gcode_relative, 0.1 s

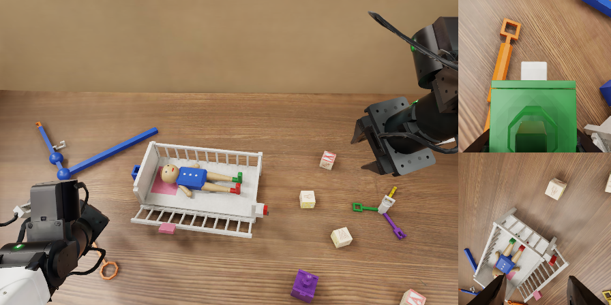R 340 -188 272, 33 27 -91, -85 -34 -41, 39. L 281 318 102, 59 28 -76, 73 -57 36, 39. Camera 7 -5 703, 60 6 -80, 5 -100 -4

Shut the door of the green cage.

T1 G91 G1 X0.0 Y0.0 Z0.0 A0.0 B0.0 C0.0 S39.3
T2 G91 G1 X-2.7 Y13.7 Z-3.3 A-0.5 B1.7 C3.7 S27.2
